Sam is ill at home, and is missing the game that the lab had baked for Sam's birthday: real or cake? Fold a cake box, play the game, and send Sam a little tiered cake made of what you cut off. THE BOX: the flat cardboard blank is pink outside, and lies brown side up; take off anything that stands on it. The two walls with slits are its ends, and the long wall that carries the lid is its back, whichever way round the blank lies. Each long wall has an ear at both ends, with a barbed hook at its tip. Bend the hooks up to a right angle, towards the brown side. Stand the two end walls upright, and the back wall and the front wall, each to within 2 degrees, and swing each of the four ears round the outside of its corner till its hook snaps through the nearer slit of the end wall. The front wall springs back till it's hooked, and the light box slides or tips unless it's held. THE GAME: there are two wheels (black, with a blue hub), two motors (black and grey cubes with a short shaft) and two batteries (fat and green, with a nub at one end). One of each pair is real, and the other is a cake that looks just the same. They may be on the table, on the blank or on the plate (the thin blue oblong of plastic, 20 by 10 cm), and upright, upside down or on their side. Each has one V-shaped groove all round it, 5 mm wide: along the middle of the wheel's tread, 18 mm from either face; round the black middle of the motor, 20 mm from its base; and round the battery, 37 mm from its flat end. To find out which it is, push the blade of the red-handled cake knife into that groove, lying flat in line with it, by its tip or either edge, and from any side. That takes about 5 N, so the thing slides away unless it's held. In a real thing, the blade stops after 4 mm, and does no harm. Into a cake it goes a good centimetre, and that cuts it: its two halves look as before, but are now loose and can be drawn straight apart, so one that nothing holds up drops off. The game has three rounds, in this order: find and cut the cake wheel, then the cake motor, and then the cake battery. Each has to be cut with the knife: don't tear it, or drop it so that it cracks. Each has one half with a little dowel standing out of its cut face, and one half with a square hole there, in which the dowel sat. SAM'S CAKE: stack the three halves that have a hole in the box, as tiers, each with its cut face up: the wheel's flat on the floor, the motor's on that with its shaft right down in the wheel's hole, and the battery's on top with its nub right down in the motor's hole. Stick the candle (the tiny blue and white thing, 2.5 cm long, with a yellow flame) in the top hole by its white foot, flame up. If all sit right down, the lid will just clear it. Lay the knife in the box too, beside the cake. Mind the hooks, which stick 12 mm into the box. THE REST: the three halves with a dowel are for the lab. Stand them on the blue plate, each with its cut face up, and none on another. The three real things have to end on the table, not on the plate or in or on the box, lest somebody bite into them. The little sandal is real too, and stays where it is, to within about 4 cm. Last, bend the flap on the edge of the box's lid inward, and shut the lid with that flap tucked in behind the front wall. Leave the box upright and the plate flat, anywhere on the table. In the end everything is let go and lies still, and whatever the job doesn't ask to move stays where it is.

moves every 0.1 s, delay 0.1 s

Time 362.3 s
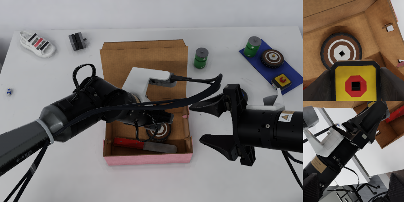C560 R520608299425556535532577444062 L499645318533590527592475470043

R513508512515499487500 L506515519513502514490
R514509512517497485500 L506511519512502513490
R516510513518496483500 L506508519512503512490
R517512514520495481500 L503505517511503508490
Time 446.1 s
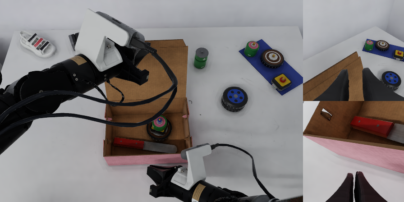C560 R497659292426547548566563541000 L495595336562535570577490437012

R499495501 L489486528499495501495
R500497500 L487496536496493504495
L486499540495492505500
L485508537494491507496
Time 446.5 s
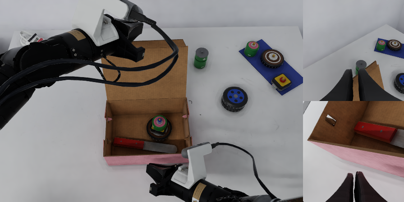C560 R496657292425545549565564541000 L492593345557541571579494439005

L487514531493492508500
L489513525494492507500
L491511521495493505500
L493506517497493503500
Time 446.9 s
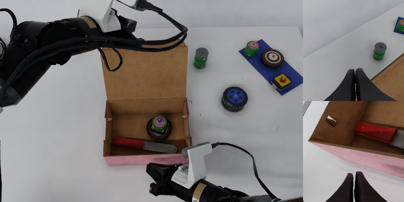C560 R496657292425545549565564541000 L488602353546556569583499445000

L495502514498494502500
L496498512500494501500
L497494510501496500500
L499492508502497500500
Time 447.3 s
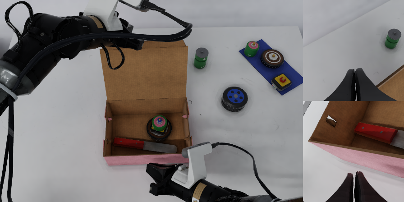C560 R496657292425545549565564541000 L485609357538564567586502449000

L500491507502497499500
L500491506502497499500
L500491506502497499500
L500491506503497499500
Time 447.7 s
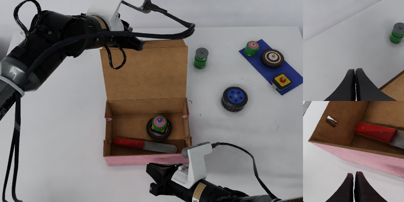C560 R496657292425545549565564541000 L485611358534567565587503451000

L501488506503497498500
L502486505504498497500
L502484504505499497500
L502483503505499497500
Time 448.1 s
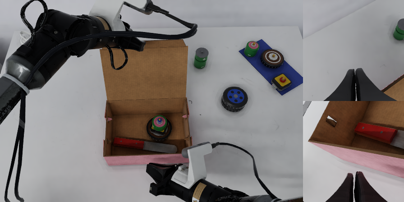C560 R496657292425545549565564541000 L485613358532569565588504452000

L502483504505499497500
L501483504505499496500
L501485503504499496500
L501487502504499497500
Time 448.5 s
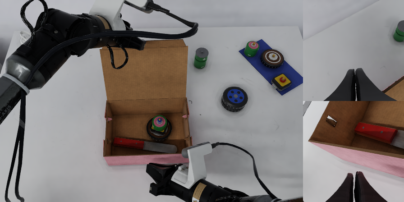C560 R496657292425545549565564541000 L485612359532568566588505453000

L500489502503499498500
L500492502
L500496501
hold
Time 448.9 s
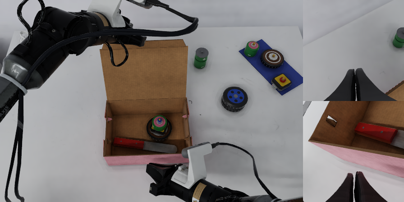C560 R496657292425545549565564541000 L485609359533566568588504453000

hold
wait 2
R500500503 L500505499
R500500505 L500510499
R500500507 L500515498
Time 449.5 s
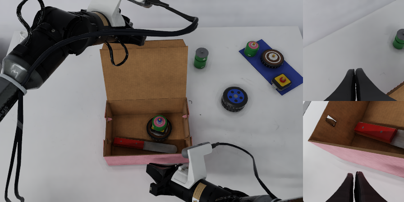C560 R496657292425545549565564540000 L485609359533565568589504454000

R499500508 L500519497
R498500509 L501519494
R499501509 L501517492
R499502506 L501512489
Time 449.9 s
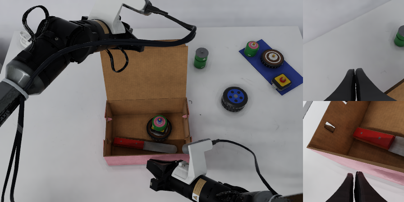C560 R496656295425544550565565540000 L485613359533565568589504454000

R499503503 L500508487
R499503502 L499508484
R500504502 L499509483
R500504501 L499513485497501501500
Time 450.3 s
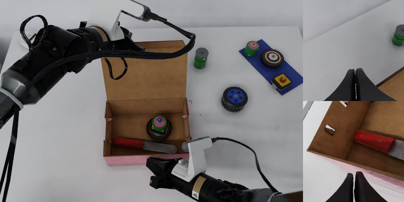C560 R496656296425544549565565540000 L485613355533563570589504454000

R499503501 L500517487497501502500
R499502501 L500519489496501502500
L500521491496501502500
L500523491496501502500
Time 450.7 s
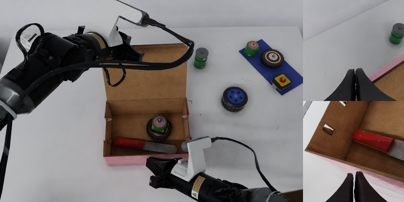C560 R496656296425545549565564541000 L484613352534562571589504454000

L500525491496500503500
L500524492495500503500
L500523494495500503500
L500520495495501503500
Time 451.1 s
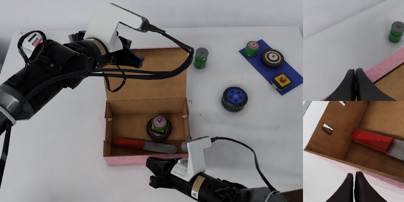C560 R496657296425545549565564541000 L484614351534561571589504454000

L500519496495501503500
L500518496495501503500
L500518496495501503500
L500517497496500503500
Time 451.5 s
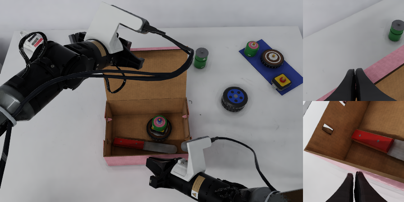C560 R496657296425545549565564541000 L484615351534562571589504454000

L500514497496500502500
L500511498497500502500
L500508499
L500506499
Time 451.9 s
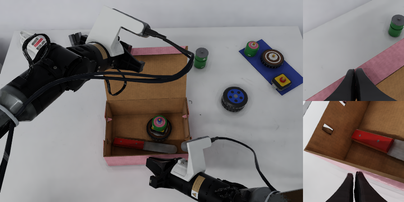C560 R496657296425545549565564541000 L484618350534564569588504453000

L500504499
L500502499
hold
hold
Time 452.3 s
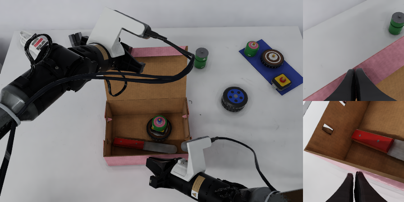C560 R496657296425545549565564541000 L484618350533564569588504453000

hold
hold
L499490504
L498479507
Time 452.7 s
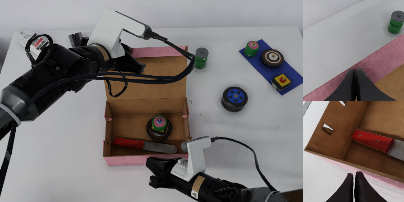C560 R496657296425545549565564541000 L485619350533565568588504453000

L498477513495500502500
L498476519492500504500
L498479522489499505500
L498485521487499506500
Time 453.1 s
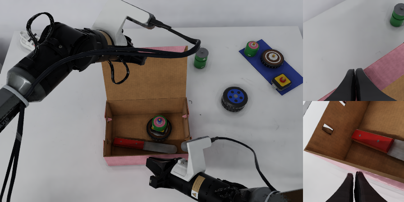C560 R496657296425545549565564541000 L485617353529574561588505453000

L500493518491499504500
L501498514496500501500
L502498512
L501490509503500498500
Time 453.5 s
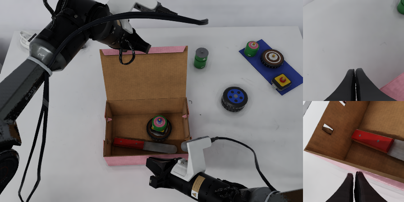C560 R496657296425545549565564541000 L485621358522584550588504453000

L501489507504500497500
L501490507504500497500
L501491507504500497500
L502492507504500497500
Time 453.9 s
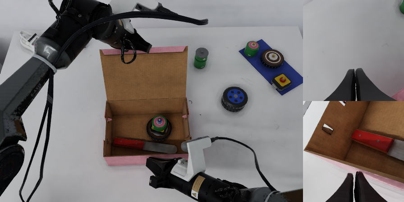C560 R496657296425545549565564541000 L485623360522584550588504453000

L502493507504500497500
L501494507504500498500
L501494506503500498500
L500492504503500498500
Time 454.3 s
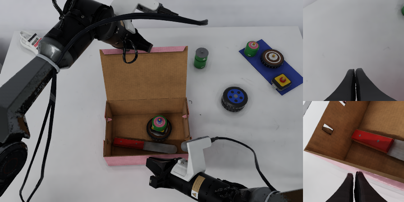C560 R496657296425545549565564541000 L486625362522583551588504453000

L500491502503501498500
L499490501503501498500
L499490501503500498500
L499490501502500498500
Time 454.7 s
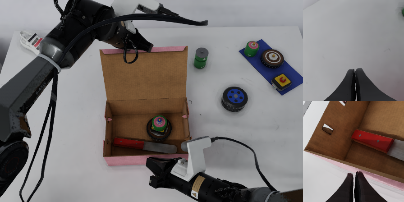C560 R496657296425545549565564541000 L486625363523583551588505453000

L499489500
L499490500
L500490500
L500491500
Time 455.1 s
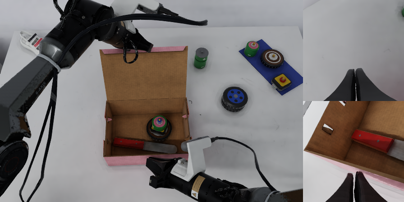C560 R496657296425545549565564541000 L486625363523583551588504453000

L500491500
L500492500
L500494501
L500496501
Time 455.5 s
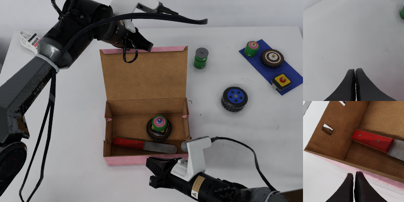C560 R496657296425545549565564541000 L486624362524582551588504453000

L500497501
L500497501
L500498501
hold
hold
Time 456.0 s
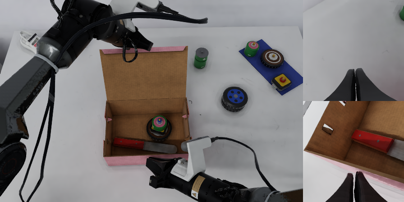C560 R496657296425545549565564541000 L486623362524582552588504453000

hold
L500505501
L500510502
L501505490502502499500
L502499478503503499500
L503494469503504498500
L505496464502505499500
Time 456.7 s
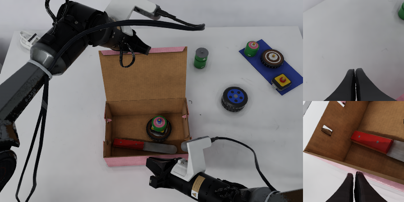C560 R496657296425545549565564541000 L485622359526580554588504452000

L507502462502506499500
L508507461501507499500
L508512461500507499500
L507517461500507500500
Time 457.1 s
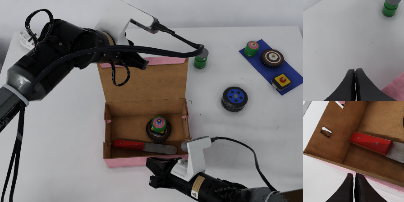C560 R496657296425545549565564541000 L486618347531576557585504448000

L507522461499507500500
L507525461498508501500
L506530461497508502500
L505534462496508502500
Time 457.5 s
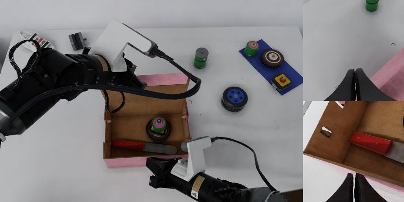C560 R496657296425545549565564541000 L487618335537573557581504442000

L505537463495508503500
L505540464494508504500
L505542469494507505500
L505542475494506505500
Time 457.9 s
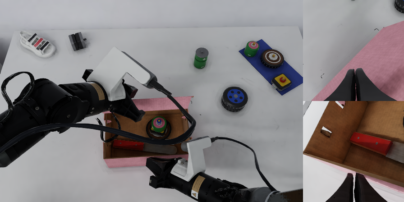C560 R496657296425545549565564541000 L488622323542573554576504435000

L504540481494505504500
L503533488495504504500
L503531491495503504500
L503531491495503504500
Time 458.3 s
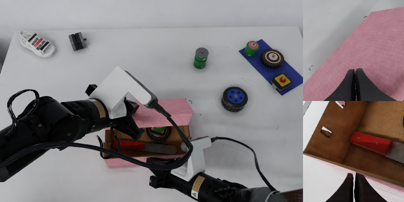C560 R496657296425545549565564541000 L489628318543574551573504432000

L503531491495503504500
L503531491495503504500
L503530492495502504500
L503529492495502504500
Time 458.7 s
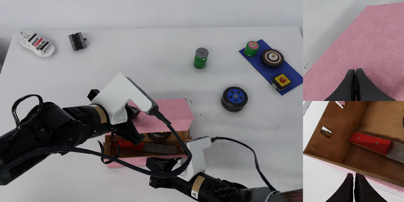C560 R496657296425545549565564541000 L489631316544575549571504430000

L502529492495502504500
L502529492495502504500
L502527493494502504500
L501526493494501504500
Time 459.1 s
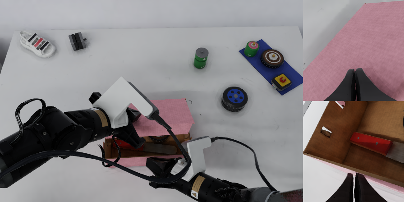C560 R496657296425545549565564541000 L490633315545575549570505429000

L501525494494501504500
L501525494494501504500
L500524494494501504500
L500524494494501504500
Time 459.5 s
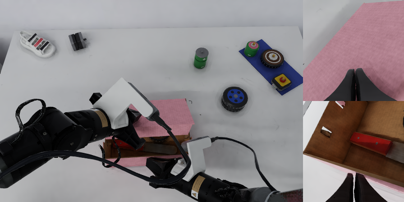C560 R496657296425545549565564541000 L490633315545575549570504429000

L500522496495500504500
L500516497497500503500
L500508499
L499503500
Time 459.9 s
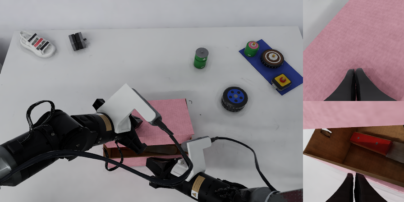C560 R496657296425545549565564541000 L490638313543578545569503428000

hold
hold
hold
R501500492 L500507496499502501500
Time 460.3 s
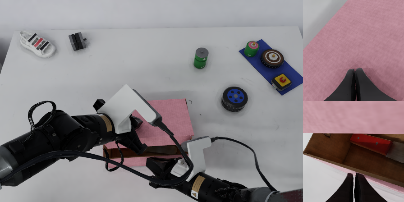C560 R496657296425545549565564541000 L490639313543578545570503428000

R501501484 L500513491498503502500
R502501478 L501517488498504503500
R504500476 L501520485497504503500
R513494485498501496500 L501514488498503502500
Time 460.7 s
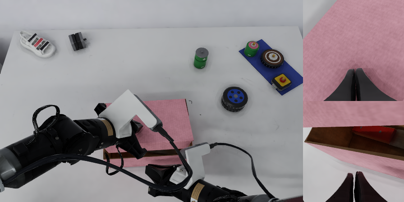C560 R496658291425546548566563541000 L490642311543579544568504427000

R522489495496501490500 L501508493
R528490500493500484500 L501503496
R531495501490499481500 L501501497
R529496500489499481500 L501501497
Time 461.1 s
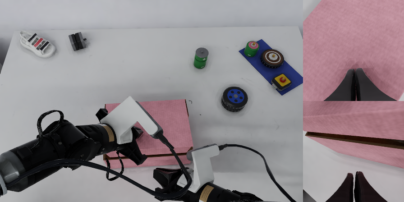C560 R502654289431555546572558538000 L490644310542580542567504426000

R526497499490498483500 L501501497
R519499498492498487500
R516500498492498489500
R514500498493498490500
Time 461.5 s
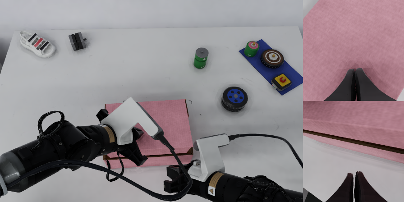C560 R509651289440570539580549534000 L490645309543580542566504425000

R513500497493498490500
R513501497493498491500
R511503497494499492500
R511503496494499493500
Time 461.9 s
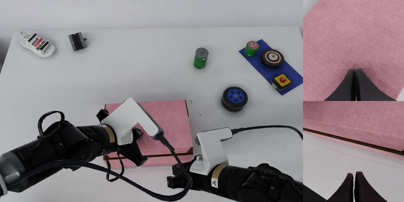C560 R512650290445577534583545533000 L490645309543580542566504425000

R511503496493500492500
R511503496493499492500
R508503496494500494500
R506504496496500496500
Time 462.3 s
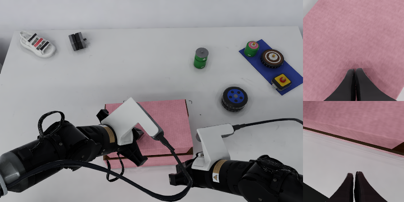C560 R514649290450581530585541532000 L490645309543580542566504425000

R505505496497500498500
R505505496497500498500
R504505496497500498500
R504505495496501498500
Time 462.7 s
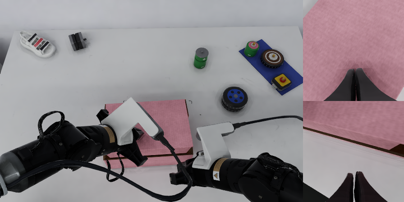C560 R514649290450582530585540533000 L490645309543580542566504425000

R503505495497501498500
R503504497497501499500
R501502498
R501502498
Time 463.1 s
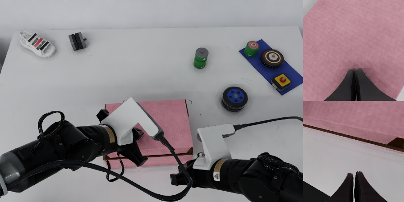C560 R515650289451583528586540531000 L490645309543580542566504425000

hold
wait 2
R500501504
R500501509
R500501513
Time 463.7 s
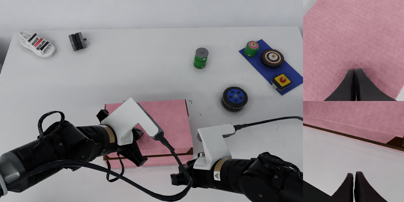C560 R515650289451583528586540531000 L490645309543580542566504425000

R499500515
R498500516
R498500516
R498500515
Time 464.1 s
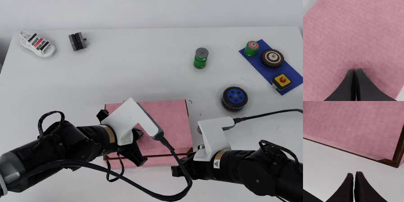C560 R515650294451583528586540531000 L490645309543580542566504425000

R498500515
R498500510
R498500505
R498499502 L500502499
